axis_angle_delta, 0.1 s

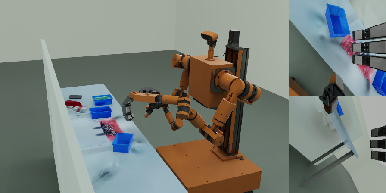R 347 -418 -72, 93 4 -37, -4 100 3, 114, tips -129 -30 147, -226 -162 111, -204 -195 108, -175 -220 96. L 605 202 110, -4 11 -99, 98 19 -2, 61, tips -134 56 132, -154 125 129, -129 152 128, -103 176 117. Base. Camera 1153 1814 858, -31 -89 -34, -94 33 0

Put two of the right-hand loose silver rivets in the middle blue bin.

right position: 0.0 0.0 0.0; thumb: 0.0 0.0 0.0; index: 0.1 0.0 0.1; middle: 0.1 0.1 0.1; ring: 0.0 0.0 0.0
left position: 0.0 0.0 0.0; gripper: 6.0; thumb: 0.0 0.0 0.0; index: -0.1 0.1 0.0; middle: -0.1 0.1 0.0; ring: 0.0 0.0 0.0
base: 0.7 -0.7 0.0
